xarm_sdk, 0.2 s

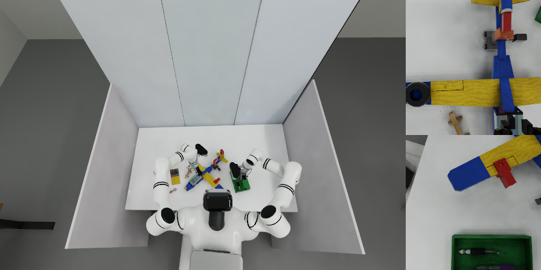R 317 -182 131, -1 7 -100, 98 22 1, 16. L 346 100 112, -13 -12 -98, -74 -65 18, 23. Camera -90 41 1522, 46 2 -89, 0 -100 -2
right.set_servo_cartesian([317.5, -182.1, 130.8, 179.7, -3.9, 102.5])
right.set_gripper_position(220)
left.set_servo_cartesian([345.6, 99.9, 112.1, 169.8, -0.4, -48.6])
left.set_gripper_position(318)

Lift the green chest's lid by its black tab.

right.set_servo_cartesian([320.3, -196.7, 136.6, 179.6, -4.5, 101.8])
right.set_gripper_position(184)
left.set_servo_cartesian([345.6, 100.0, 112.0, 169.8, -0.3, -48.5])
left.set_gripper_position(329)
